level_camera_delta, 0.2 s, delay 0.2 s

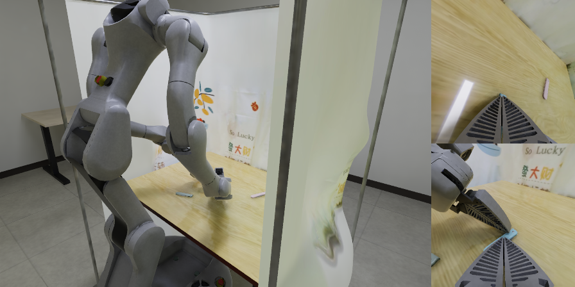R 5 681 1170, -7 52 85, 100 0 8, 0. L 8 679 1216, 67 74 10, 70 -58 -42, 0. Camera 702, 0 34 94, 100 0 0

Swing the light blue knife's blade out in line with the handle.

R498503502500500500500 L498504496499501501500
